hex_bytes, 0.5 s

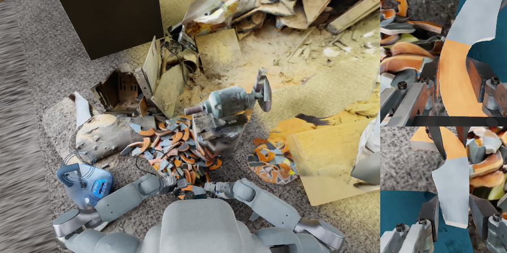R 44 1376 312, -60 79 16, 16 -8 98, 34. L -32 1389 331, 58 80 14, 23 0 -97, 30. Camera 1560, -1 89 45, 100 2 0

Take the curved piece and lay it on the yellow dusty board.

8068017F98067FE7FDFFF8057FC808804811803642
